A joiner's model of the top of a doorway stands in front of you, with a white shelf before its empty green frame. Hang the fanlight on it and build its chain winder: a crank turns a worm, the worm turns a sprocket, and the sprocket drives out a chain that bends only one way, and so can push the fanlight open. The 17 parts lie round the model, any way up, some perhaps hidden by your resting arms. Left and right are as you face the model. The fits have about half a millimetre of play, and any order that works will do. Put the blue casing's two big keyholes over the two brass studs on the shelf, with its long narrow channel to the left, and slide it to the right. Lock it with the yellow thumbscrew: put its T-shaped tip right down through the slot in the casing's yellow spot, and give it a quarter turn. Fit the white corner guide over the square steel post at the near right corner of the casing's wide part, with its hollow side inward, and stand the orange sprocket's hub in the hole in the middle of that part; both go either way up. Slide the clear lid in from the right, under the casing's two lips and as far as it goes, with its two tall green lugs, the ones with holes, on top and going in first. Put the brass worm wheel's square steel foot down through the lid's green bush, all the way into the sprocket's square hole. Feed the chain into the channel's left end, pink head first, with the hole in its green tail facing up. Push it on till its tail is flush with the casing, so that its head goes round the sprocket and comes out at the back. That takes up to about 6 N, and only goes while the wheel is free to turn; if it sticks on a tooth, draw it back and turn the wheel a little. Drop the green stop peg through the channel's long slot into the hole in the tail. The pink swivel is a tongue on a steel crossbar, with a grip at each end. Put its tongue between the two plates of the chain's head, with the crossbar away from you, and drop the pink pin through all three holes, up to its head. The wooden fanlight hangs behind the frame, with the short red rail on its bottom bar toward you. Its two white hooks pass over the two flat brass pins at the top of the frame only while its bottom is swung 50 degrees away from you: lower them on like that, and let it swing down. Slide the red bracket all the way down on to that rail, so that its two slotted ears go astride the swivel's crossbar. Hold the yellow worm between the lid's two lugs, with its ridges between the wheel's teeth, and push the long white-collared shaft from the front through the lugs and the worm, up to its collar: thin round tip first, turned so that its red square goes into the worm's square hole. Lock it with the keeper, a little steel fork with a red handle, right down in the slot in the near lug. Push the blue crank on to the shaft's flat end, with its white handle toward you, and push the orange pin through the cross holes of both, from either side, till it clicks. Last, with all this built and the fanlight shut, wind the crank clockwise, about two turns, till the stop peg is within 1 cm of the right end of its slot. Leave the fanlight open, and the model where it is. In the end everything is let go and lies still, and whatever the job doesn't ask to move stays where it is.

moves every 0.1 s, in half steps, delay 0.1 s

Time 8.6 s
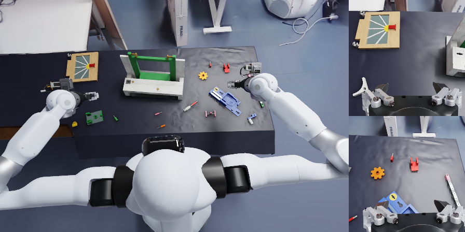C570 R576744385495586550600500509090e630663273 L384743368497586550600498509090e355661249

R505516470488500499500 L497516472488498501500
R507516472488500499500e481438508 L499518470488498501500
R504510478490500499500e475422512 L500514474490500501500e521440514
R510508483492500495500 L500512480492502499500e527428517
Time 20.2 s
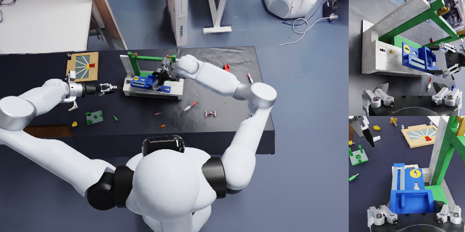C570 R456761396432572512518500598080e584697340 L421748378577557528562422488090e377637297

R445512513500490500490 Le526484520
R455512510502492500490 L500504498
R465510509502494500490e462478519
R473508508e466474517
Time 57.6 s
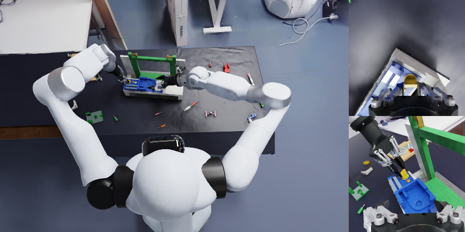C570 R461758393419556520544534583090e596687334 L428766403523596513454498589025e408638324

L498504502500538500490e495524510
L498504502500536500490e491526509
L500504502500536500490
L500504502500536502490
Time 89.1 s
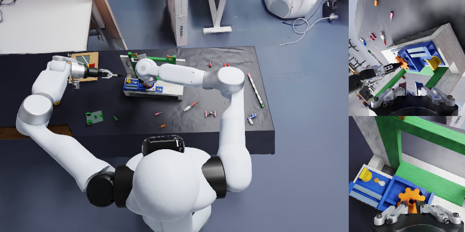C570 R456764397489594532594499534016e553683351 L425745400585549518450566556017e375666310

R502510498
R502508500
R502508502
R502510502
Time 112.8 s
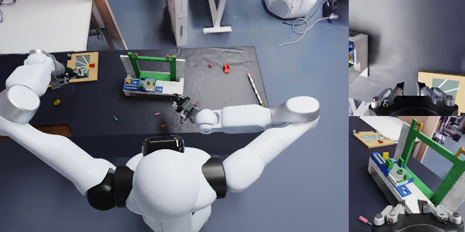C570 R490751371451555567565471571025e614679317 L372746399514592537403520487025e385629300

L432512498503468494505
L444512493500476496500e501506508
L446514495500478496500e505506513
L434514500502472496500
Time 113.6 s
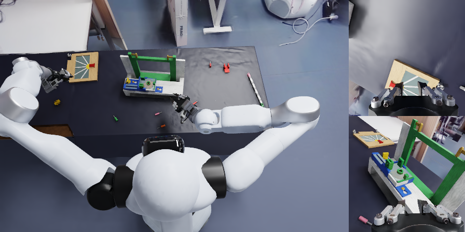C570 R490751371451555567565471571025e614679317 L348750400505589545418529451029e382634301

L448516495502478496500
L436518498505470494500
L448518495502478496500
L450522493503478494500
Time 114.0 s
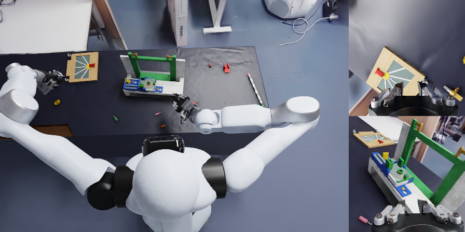C570 R490751371451555567565471571025e614679317 L338753399501588547428533440029e379638301

L440522500507470491500
L452520494503480494500
L454520496503480494500
L444520503507470491500
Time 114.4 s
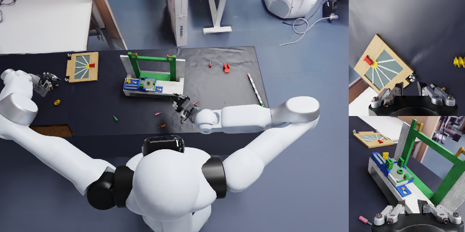C570 R490751371451555567565471571025e614679317 L329756400498586551441540430029e375644300

L428536493509464489500
L432536496509464489500
L434536496509466489500
L436536498509466489500e473554489
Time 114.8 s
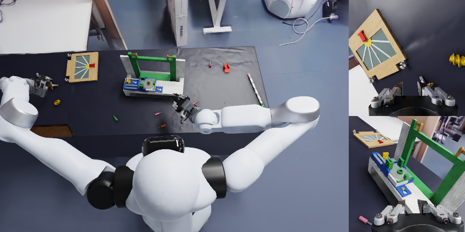C570 R490751371451555567565471571025e614679317 L317761400493583555461548421029e372651300

L460524496505480494500e481536488
L470520499507484493500
L468522503507480491500
L461532492505478492500
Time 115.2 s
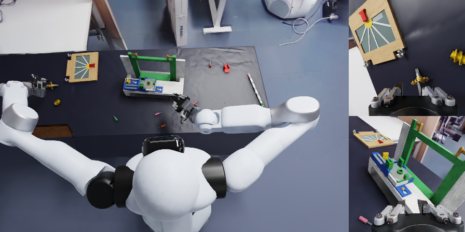C570 R490751371451555567565471571025e614679317 L309766400489581558478555419029e369658299

L476518496502488496500
L482514496502490496500
L480514498504488496500
L480518494502490496500
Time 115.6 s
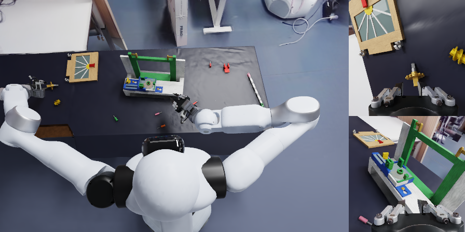C570 R490751371451555567565471571025e614679317 L304770400486579559489558419029e367664299

L484514495502492496500
L484510497502492496500
L484512497502492496500
L484512497502492498500
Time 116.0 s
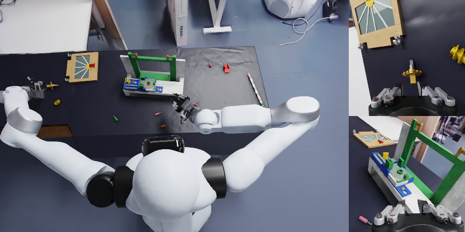C570 R490751371451555567565471571025e614679317 L301772400485579560495560420029e367667299

L486512495502492498500e491514489
L492508495e493510489
L496504496
hold
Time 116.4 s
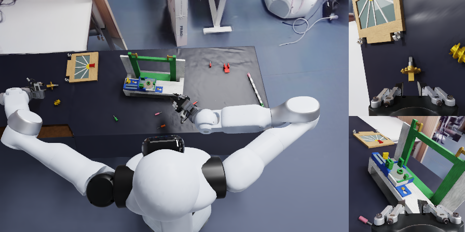C570 R490751371451555567565471571025e614679317 L299773399484578561499561421029e366669298

hold
hold
L498502498
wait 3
L497516510498502500500
L494528518
L496530522500504500500
L497518516
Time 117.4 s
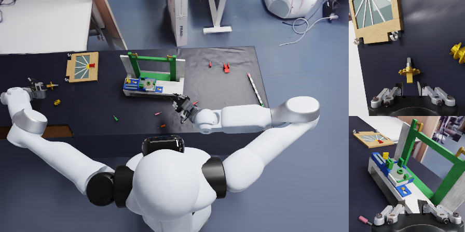C570 R490751371451555567565471571025e614679317 L299777401485579560498560420029e367674301

L495514514
L499512516
L501512514500502498500
L499510512
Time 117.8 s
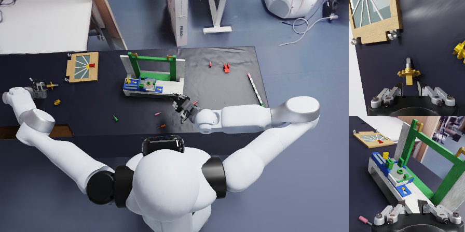C570 R490751371451555567565471571025e614679317 L298781404487579560498560420029e369682304

L497506510
L501508510
L501508512
L501508510
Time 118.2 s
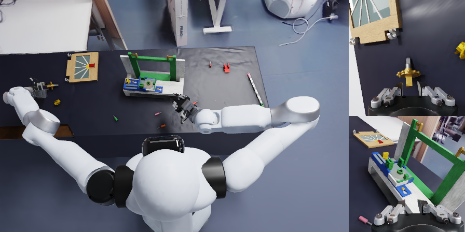C570 R490751371451555567565471571025e614679317 L298782405486579560498560420029e370686305

L501502508
L501500506
L504498504
L504500504
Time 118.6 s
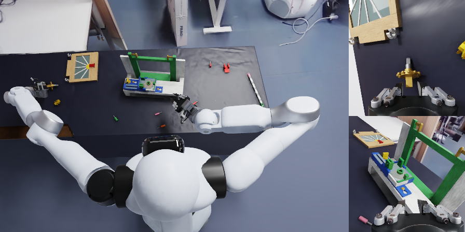C570 R490751371451555567565471571025e614679317 L297783406486579560498561420029e371690305

L504498504
L502498502
L504498502
L504500502
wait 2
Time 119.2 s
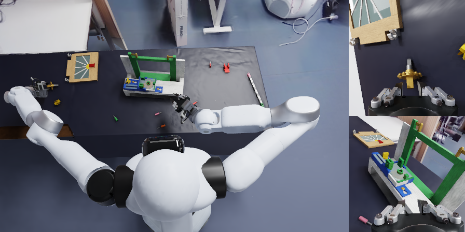C570 R490751371451555567565471571025e614679317 L298783406487579560498561421029e371689305

L500500500500500500471
L500500500500500500471
L500500500500500500482
L500502500498500500488
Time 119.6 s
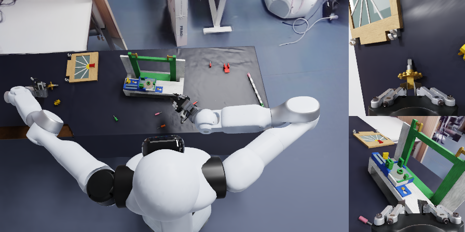C570 R490751371451555567565471571025e614679317 L298783406487578561498561421013e371689306

L500500500498500500488
L500502498500500500488
L500486498
L500470498
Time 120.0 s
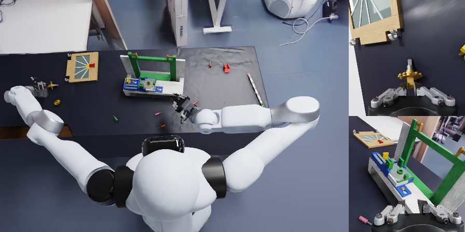C570 R490751371451555567565471571025e614679317 L298783406487579560497560420013e371689305

L498448502
L498436504
L498456504
L500482504
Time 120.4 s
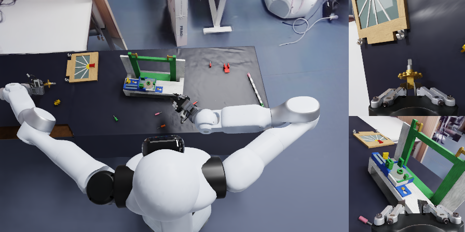C570 R490751371451555567565471571025e614679317 L298774406487579560497560420013e369680304

hold
L496496502
L496494502
L496494502
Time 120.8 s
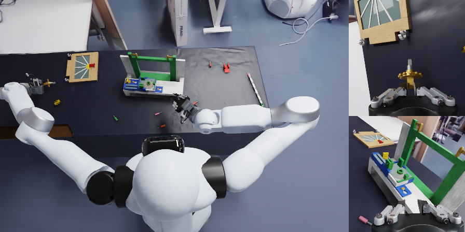C570 R490751371451555567565471571025e614679317 L298774406487579560498560420013e369679304

L498494504
L498496502
hold
hold
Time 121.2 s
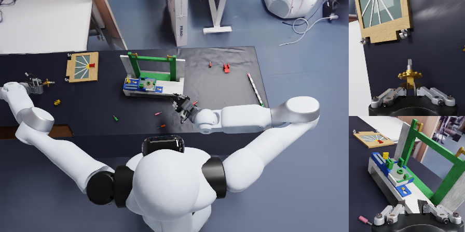C570 R490751371451555567565471571025e614679317 L298773406487579560498560420013e369677303

hold
L532468499501512506490
L564434498503522512490
L588420500505526513490
L597430497505526513490
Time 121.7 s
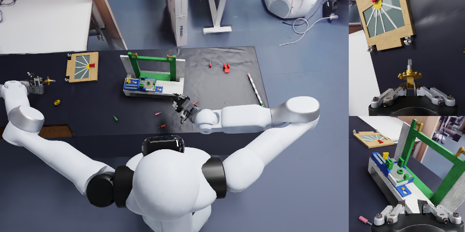C570 R490751371451555567565471571025e614679317 L307762406487576563482561423013e368662298

L599438491503526512490
L601442491503526512490
L591454494503522510490e500444452
L581464495503518510490e500458460
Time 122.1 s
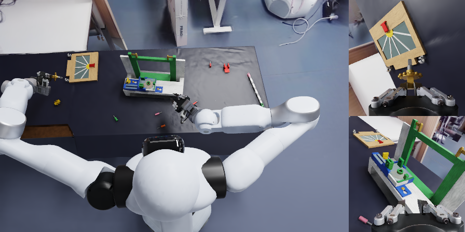C570 R490751371451555567565471571025e614679317 L326751405492574567463560429013e368646289

L573468497503516508490
L547482496502510504490
L544482498501510506490
L555480495503512510490
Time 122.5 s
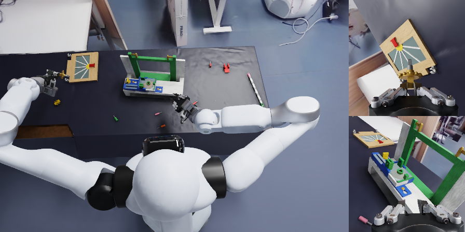C570 R490751371451555567565471571025e614679317 L336746404493572569454559434013e369639284

L574472499505516511490
L549484496501510506490
L547488496501510506490
L555484495503512510490
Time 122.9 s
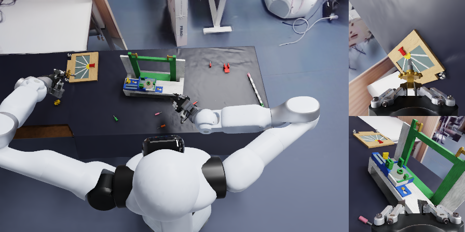C570 R490751371451555567565471571025e614679317 L347742404495570571446558439013e370635282

L575480495503516510490
L547488496501510506490
L547490496501510506490
L556488497503512510490
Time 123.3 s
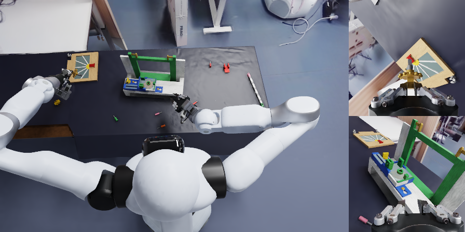C570 R490751371451555567565471571025e614679317 L358739404497569573438556445013e372631280

L577484497503516512490
L549492496501510508490
L549494496501510506490e503494492
L558490497505512511490e505492494
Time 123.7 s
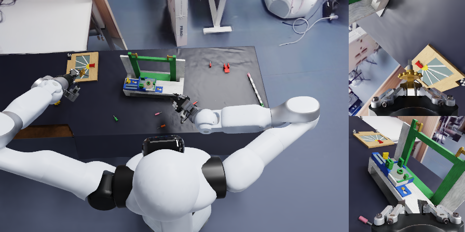C570 R490751371451555567565471571025e614679317 L369737403498567574430552451013e375627280

L579486497505514511490
L551494497501510506490
L548494498503510506490
L558494497505512511490
